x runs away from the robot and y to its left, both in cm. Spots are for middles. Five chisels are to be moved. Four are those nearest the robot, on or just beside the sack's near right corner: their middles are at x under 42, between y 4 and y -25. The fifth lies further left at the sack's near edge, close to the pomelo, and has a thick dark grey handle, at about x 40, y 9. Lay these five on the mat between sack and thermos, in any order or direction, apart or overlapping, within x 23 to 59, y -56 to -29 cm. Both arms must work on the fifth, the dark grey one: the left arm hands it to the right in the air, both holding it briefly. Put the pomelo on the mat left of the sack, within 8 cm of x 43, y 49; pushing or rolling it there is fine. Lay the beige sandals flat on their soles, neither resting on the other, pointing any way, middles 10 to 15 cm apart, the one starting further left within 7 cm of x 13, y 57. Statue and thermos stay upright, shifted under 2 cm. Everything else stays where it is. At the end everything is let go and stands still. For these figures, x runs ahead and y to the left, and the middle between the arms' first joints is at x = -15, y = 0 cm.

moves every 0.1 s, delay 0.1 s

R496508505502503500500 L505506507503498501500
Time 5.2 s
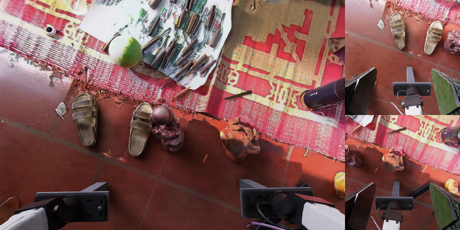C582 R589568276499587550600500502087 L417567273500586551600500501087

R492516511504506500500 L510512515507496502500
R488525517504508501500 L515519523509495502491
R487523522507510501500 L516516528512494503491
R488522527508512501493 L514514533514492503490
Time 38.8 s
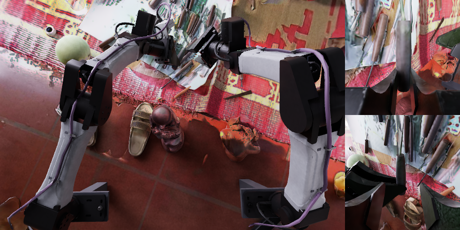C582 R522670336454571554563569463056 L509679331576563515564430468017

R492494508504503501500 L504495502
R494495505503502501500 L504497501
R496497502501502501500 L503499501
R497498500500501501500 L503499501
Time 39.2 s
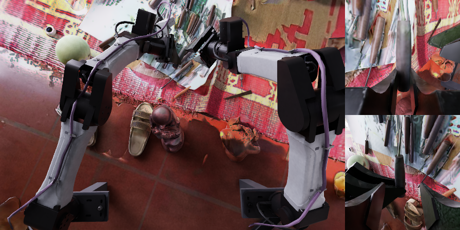C582 R521670337454571554563569463056 L509678331577562515563430467017

R499499498 L502499500
R499499499 L502499499
R497500498 L502499499
R497500498 L502499499
R496500498 L502499499
R497500498 L502499499
R497500498 L502499499
R496500498
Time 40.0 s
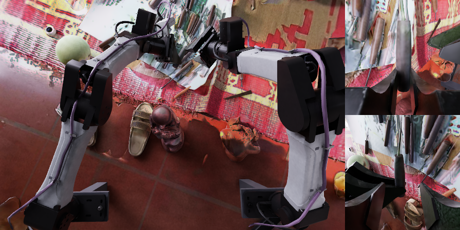C582 R521670337454571554563569463056 L510678332577562515563430467017

R497500498 L502500499
R497500498
R497500498
R496500498
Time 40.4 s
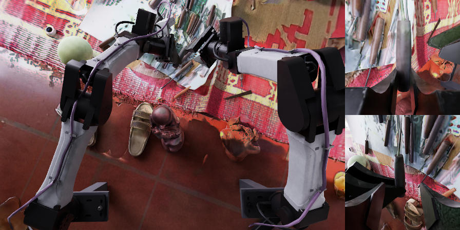C582 R521670337454571554563569463056 L510678331577562515563429467017

R497500498
R497500498
R498500498
R498500498
R498500498
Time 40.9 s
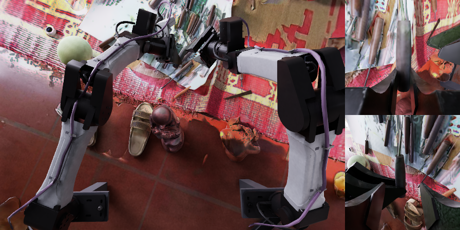C582 R521670337454571554563569463056 L510678331577562515563429467017

R498500498
R498500498
R498500498
R498500498
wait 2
R493503503
R487506507501501499500
R483508510
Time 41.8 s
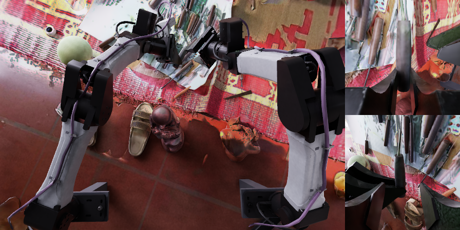C582 R521671337454571554562569463056 L510678331577562515563429467017

R481508512
R483505512
R487504512
R489505511
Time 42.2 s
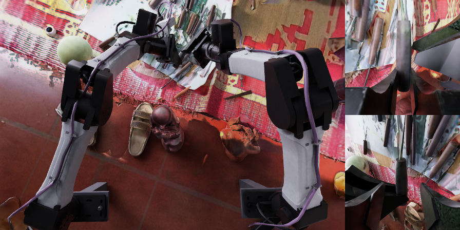C582 R516675338454570554563569464056 L510678331577562515563429467017

R490506509
R491505507
R492505506
R492504506
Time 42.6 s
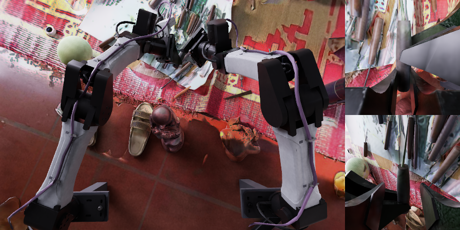C582 R514677340454570555563569464056 L510678331577562515563429467017

R492505506
R493504505
R495503503
R496501502
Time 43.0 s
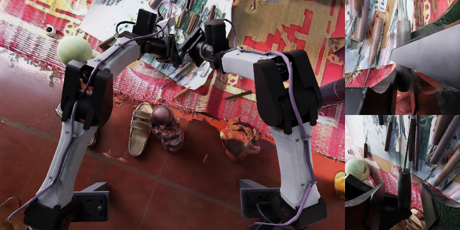C582 R512678341454570555562570464056 L510678331577562515563429467017

R499500502500500500500
R501500502500499500500
R501499502500499500460
R501500502500499500460
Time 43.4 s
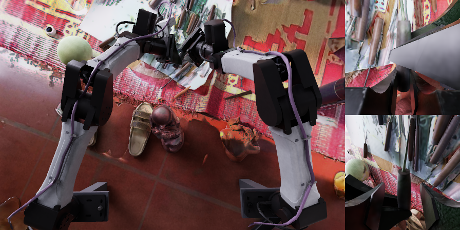C582 R512679341454570555562570464049 L510678331577562515563429467017

R499500501500499500460
R497496503500498501475
R496496502500498501475
R496496502500498501475
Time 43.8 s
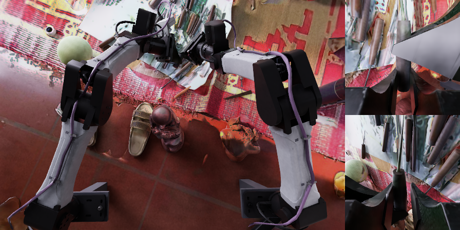C582 R513679341455570555563569464026 L510678332577562515563429467017

R496496502
R496496502
R496496502
R496496502
R496496502
R497496502
R497496502 L501501499500501500534
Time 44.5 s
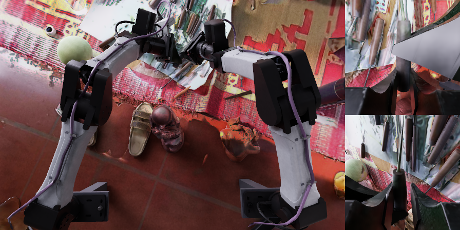C582 R513680341455571554563568464026 L510677332577562515563429468017

R498496502 L501501499500501500534
R498497501 L501501499500501500527
hold
R502502499 L498500501
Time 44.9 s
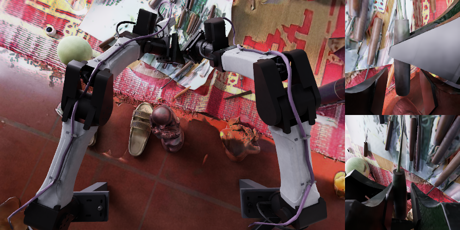C582 R511678342453570554563570465026 L511678331578561514562429468050

R502502500 L498500501
R503502500 L497501501
R502502499 L497501501
R502502499 L497501501
R502502499 L497501501
R502502500 L497501501
R502502499 L497501501
R502502500 L497500500
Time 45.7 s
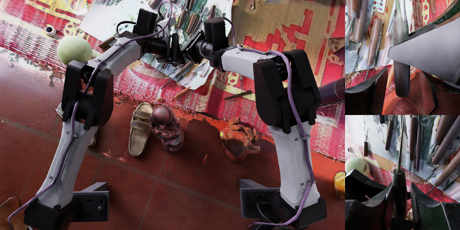C582 R511678342452570554563570465026 L511678331578561515562429467050

R502502500 L498500500
R503502500 L498500500
R502502500 L497500500
R502502499 L497500500
R502502499 L497501500
R502502500 L498501500
R502502500 L498501500
R502502499 L491487502501499500500
R502502500 L484474504503499499500
R502502500 L479461506505499499500
R502502499 L483453512507499498500
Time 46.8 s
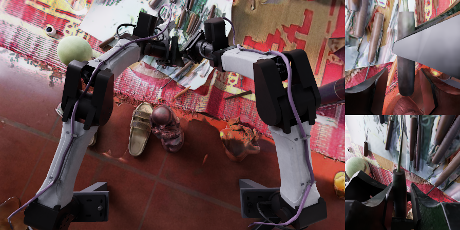C582 R511678342452570554563570465026 L510680329577562513562429468050

R502502499 L477440517510499497500
R503502500 L471438512510499497500
R513492503502499496490 L464451500509501501500
R524482505504497493490 L460463496510502505500
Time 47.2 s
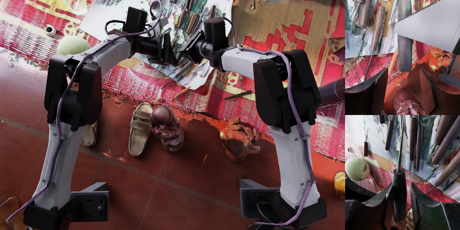C582 R511678342452570554563570465026 L502673328577562513563429468050

R524481505504496493490 L470471499509503505500
R535482504503496491490 L469476494511505508500
R542482503503495489490 L465479489513507510500
R547481503503493487490 L456479485517509513500
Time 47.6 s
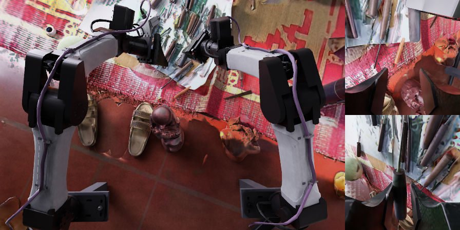C582 R518680342455572552568566467026 L493670325575565513564434461050

R549480502502492486490 L450478490522510514500
R550483500501493484490 L448478492523510515500
R550485500501494483490 L449481493523511515500
R549484501501493483490 L451483492523511515500
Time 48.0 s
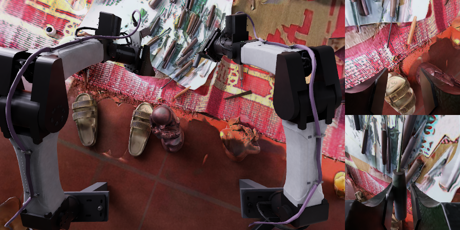C582 R533681342461578549577557471026 L480669317570571513565446447050

R551482503502493483490 L452485490522512515500
R553480504502493483490 L453486487518511514500
R555480504502493482490 L454487486515511514500
R552488500500493483490 L453487485513512514500
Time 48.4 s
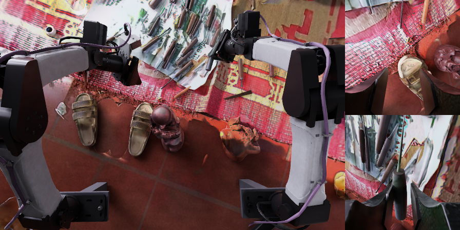C582 R546683340466583544585547475026 L468669310564576515562461432050

R547496496498493483490 L452488481512512515500
R547499493497493483490 L451488479511513515500
R550504490496493483490 L450488475510513515500
R554506488495493482490 L450489474510513516500
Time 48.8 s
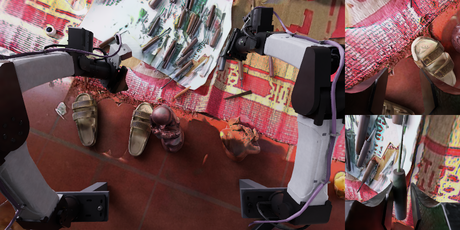C582 R558684341473587542591537481026 L455670305558580516557475422050

R558508487494493482490 L450490472510513516500
R559509487494492481490 L450490472509514516500
R558512485493492481490 L450490473508514515500
R557515482491492481490 L450491473507513515500
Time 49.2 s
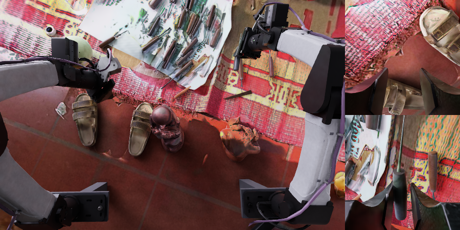C582 R573683341482590541596525487026 L442670298551585516548488413050

R557517480490492481490 L450491470505513514500
R556519479490491480490 L451493468503514514500
R556521479490491480490 L452494468502514513500
R550526480490492482490 L453496466501515513500
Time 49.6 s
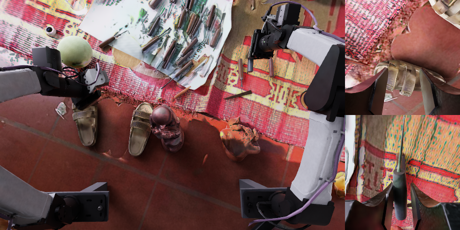C582 R587686340492592537599511494026 L429671292544588516538498408050

R545529481490493484490 L454497464501515512500
R534529481490495488490 L459498467500514511500
R526527481490497492490 L465499470500513510500
R519524483490499494490 L473501475500512509500
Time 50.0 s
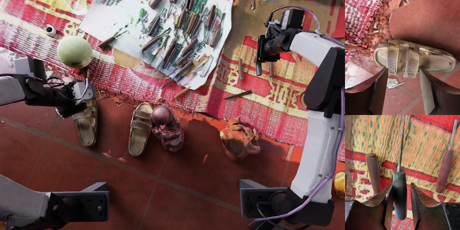C582 R598694339499594534600501500026 L416673286539591514527503404050

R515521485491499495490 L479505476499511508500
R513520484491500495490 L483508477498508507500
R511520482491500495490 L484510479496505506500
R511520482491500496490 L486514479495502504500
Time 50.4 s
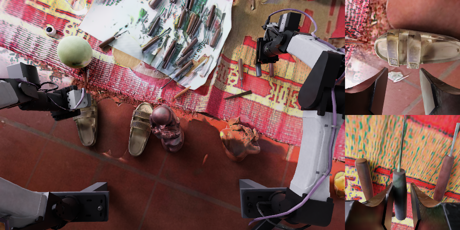C582 R599699340500595532600500502026 L411674284536592513516508402050

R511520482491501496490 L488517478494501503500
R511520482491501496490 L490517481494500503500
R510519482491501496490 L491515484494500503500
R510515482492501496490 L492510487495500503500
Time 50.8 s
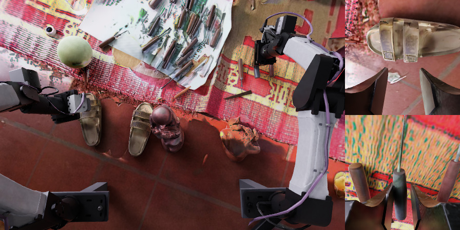C582 R599704340499595530600500502026 L409679281536593510515505401050

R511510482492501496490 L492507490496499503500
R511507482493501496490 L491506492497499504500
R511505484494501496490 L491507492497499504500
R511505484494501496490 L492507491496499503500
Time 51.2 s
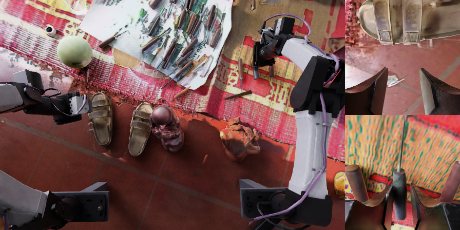C582 R599706339499596529600500502026 L409682280536593509514504401050

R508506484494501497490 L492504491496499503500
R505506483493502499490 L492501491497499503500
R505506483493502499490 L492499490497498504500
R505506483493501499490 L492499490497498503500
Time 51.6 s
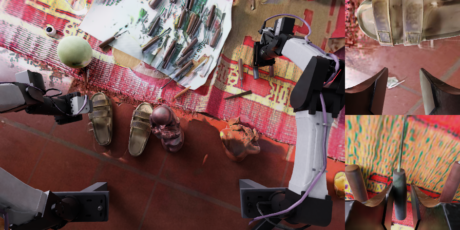C582 R599706339499596529600500502026 L409684280536593508514503401050

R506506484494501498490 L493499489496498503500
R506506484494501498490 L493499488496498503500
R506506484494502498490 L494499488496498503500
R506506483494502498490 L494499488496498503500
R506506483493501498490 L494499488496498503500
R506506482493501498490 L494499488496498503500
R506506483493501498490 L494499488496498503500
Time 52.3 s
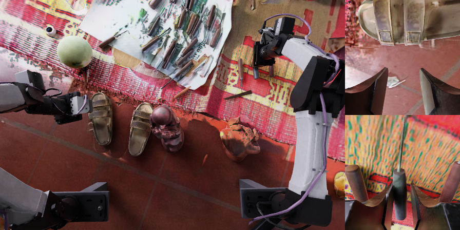C582 R599706340499596529600500502026 L408684281536593509514504401050

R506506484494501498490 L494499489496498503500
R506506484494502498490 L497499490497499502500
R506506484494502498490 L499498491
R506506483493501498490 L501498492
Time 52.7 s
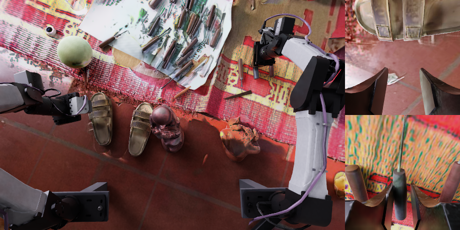C582 R599706340499596529600500502026 L407684280533594508514503401050

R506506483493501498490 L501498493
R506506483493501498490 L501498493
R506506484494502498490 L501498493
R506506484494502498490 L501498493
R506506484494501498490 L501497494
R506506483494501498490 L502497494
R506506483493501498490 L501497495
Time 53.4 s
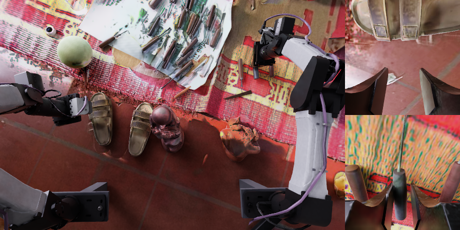C582 R599706339499596529600500502026 L407684279533594507514502401050

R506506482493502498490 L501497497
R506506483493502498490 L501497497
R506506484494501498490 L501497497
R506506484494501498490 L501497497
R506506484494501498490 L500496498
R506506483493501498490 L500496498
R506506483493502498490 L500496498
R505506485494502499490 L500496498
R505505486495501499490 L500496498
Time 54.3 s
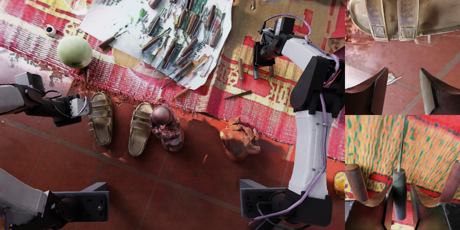C582 R599706339499596528600500502026 L407684278533594506514502401050

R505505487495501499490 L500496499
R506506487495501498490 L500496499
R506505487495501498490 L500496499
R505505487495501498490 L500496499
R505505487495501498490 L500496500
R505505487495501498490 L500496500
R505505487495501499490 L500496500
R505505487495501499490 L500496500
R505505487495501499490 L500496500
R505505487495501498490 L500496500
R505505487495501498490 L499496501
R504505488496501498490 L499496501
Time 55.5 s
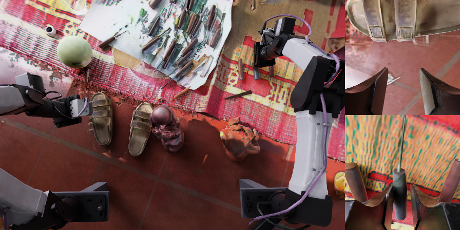C582 R600706338499596528600501502026 L407685277533594506514501401050

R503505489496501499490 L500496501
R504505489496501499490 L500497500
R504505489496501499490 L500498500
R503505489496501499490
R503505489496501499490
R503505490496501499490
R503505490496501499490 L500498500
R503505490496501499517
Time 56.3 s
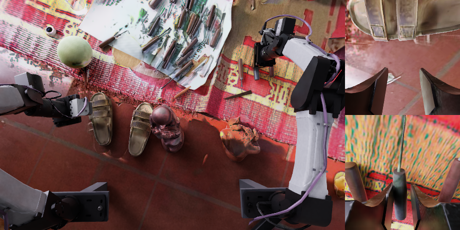C582 R600706338499596527600501501026 L407684278533594506514502401050

R503505490496501498517
R503504491497501498516
R503504492497501498500
R503504492497500498500
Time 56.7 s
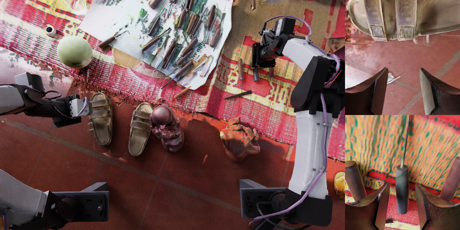C582 R600706338499596527600501501041 L407684278533594506514501401050

R503504492497501498500
R503504492497501498500
R505489495498503498500
R506474498498504498500
R507461500499506498500
R507456504500506497500
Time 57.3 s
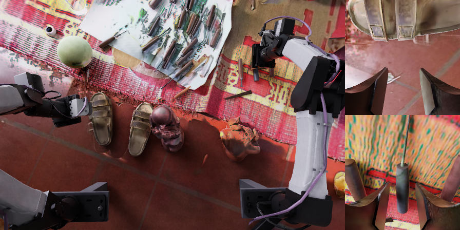C582 R600707336499597524600501501041 L407684277533594506514501401050

R506442507502509498500
R505433510503511498500
R493434504502512499500
R482439501501513499500
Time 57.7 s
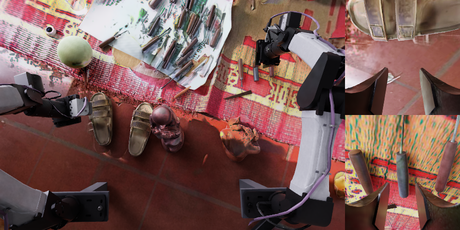C582 R600697336500597524600501495041 L407684277533594506515501401050

R469452496501513499500
R459463496503514500500
R451473493503513500500
R452476495504513500500
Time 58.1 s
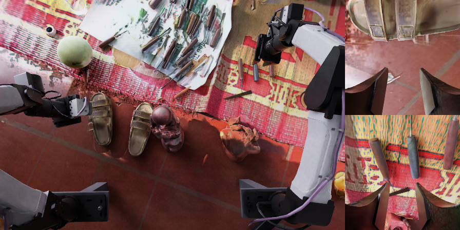C582 R594687334502598522599502484041 L407684277533594506515501401050

R457476501506514499500
R460475503508515499500
R460474504509516499500
R459474503509517499500
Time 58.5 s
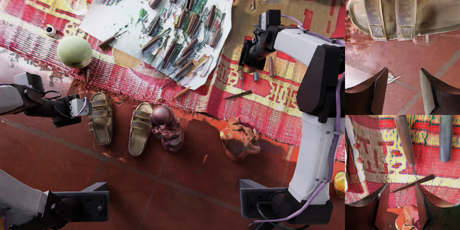C582 R577688326502599517596502474041 L407684277533594506515501401050

R458474503509518500500
R457475502509519500500
R457476501508519500500
R457477501508520500500
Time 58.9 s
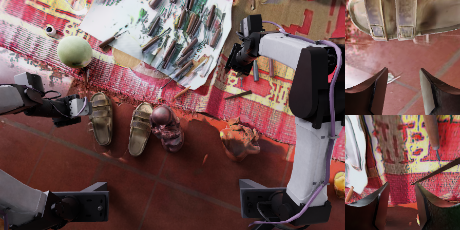C582 R564687322504599517592502461041 L407684278533594506515501401050

R458477497507520499500 L513495506502499499500
R460478492505520499500 L526491512504498498500
R460478492506520499500 L537491514504498497500
R460477493506519499500 L547495511504498496500
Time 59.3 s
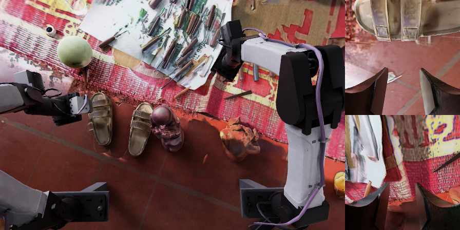C582 R550687317507598516585502447041 L409681280532594508516503401050

R459479493507519500500 L544501505502497495500
R458481494507519501500 L537504502502496495500
R458482494507519501500 L526514500500496496500
R457482497508519501500 L520525498498497496500
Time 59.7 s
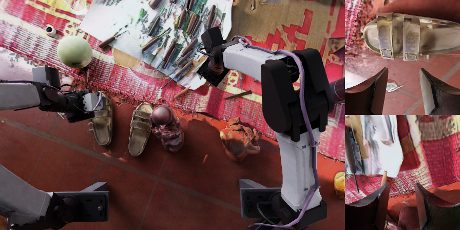C582 R536686313509598517576504435041 L420681282533594509517503402050

R463489495507518501500 L515529497497499496500
R468496494505517500500 L512533494496500496500
R475499497505515501500 L510529496497500496500
R480502500505514501500 L509526499499501497500
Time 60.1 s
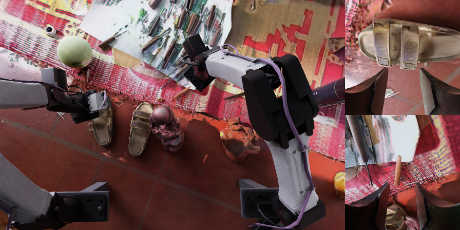C582 R525686310509598519568508427041 L422685281534594507520500402050

R486508501503511499500 L509525500500501497500
R488512501501508497500 L510527498500501497500
R492515500499505496500 L510527497499501497500
R496515496498503494500 L510527497499501497500
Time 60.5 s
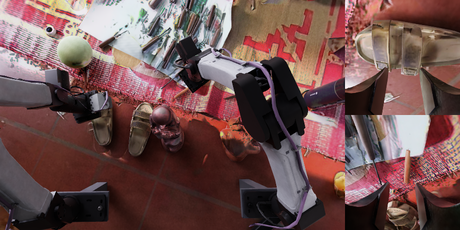C582 R518689311508598520559511420041 L422689282534594507520500402050

R500514492496502494500 L510525497500502497500
R502513492496501493500 L510523496500502497500
R503511491497501494500 L510523496500503497500
R503509491497501494500 L508523494500503498500
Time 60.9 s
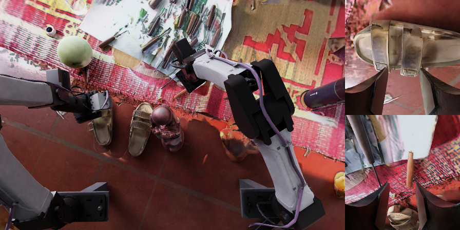C582 R517693312510598518559509419041 L422690282534594506521498402050

R504509492497501494500 L506523492500503499500
R503509493498501494500 L503523490
R503509493498501494500 L502524488499503500500
R504506492498501494500 L502524488499503500460
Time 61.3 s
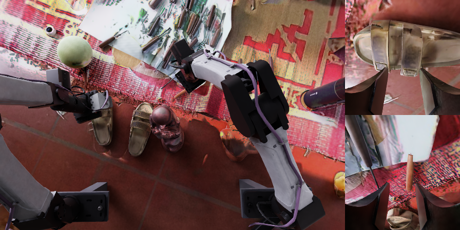C582 R517695311511598516558507419041 L422690282534594505521498402050

R503503493499500495500 L504524488499504500460
R503501493499500495500 L503523495502504500466
R503501493499500495500 L500523507506504501488
R503501493499500495500 L500523510508504502500
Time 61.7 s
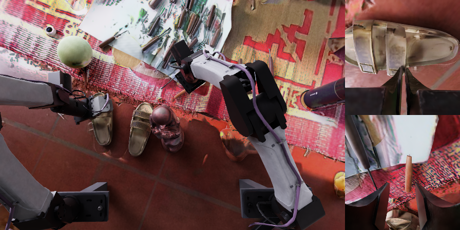C582 R517696311511598515558506419041 L423690276535594498521489403002

R503501493499500495500 L499523513510504502500
R503501493499500495500 L499522511509504501500
R503501493499500495500 L499522511509504501500
R503501493499500496500 L500522511509504501500
R503501494500500496500 L500522511509504501500
R503501494500500496500 L500522511509504501500
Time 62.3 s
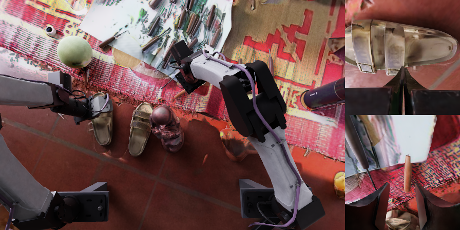C582 R517696311512598515558505419041 L423690276535594497522489403000

R503501495500501496500 L500522511509504501500
R503501495499501497500 L500522511509504501500
R503501495499501497500 L500522511509504501500
R503501495499500497500 L500522511509504501500
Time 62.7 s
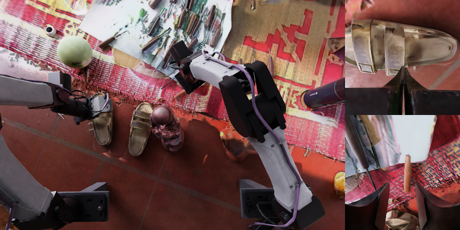C582 R517696310513598515558505419041 L423690276535594497522489403000

R503501495499500497500 L500522511509504501500
R503501495499500497500 L500522511509504501500
R503501495 L500522511509504501500
R503501496 L500522511509504501500
R503501496 L500522511509504501500
R502501496 L500522511509504501500
R502501497 L500522511509504501500
R501501497 L500522511509504501500
